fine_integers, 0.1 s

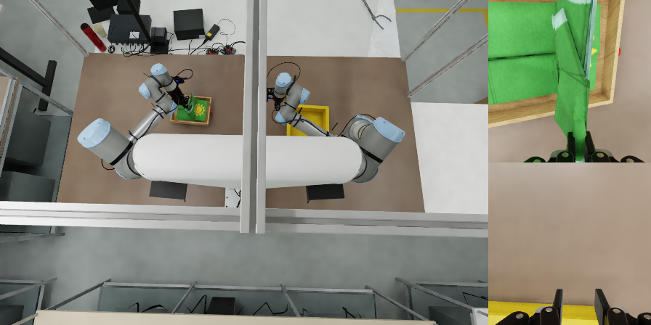R 500 -190 194, 0 0 -100, 100 -1 0, 33. L 496 398 179, -27 -30 -91, -8 -94 34, 12. Camera -196 13 1655, 21 0 -98, 1 -100 0
50004,-19025,19420,-22367,-22038,34,3348,49579,39787,17876,27832,-1719,-3632,1168

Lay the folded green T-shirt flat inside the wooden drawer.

49995,-19040,19414,-22372,-22020,53,3358,49718,41438,16280,27494,-1883,-3573,10
